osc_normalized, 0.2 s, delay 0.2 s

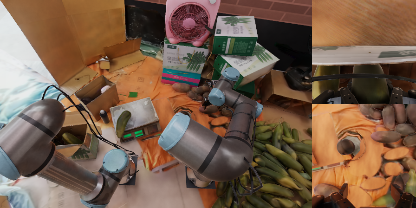R 360 -299 337, 0 0 -100, 9 -100 0, 83. L 140 695 201, 16 -29 -94, -16 94 -31, 62. Camera -195 43 1211, 54 0 -84, 4 -100 2

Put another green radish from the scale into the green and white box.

[0.000, 0.000, 0.000, 0.000, 0.000, 0.000, -0.90, 0.000, 0.000, -0.027, 0.000, 0.000, 0.000, 0.52]
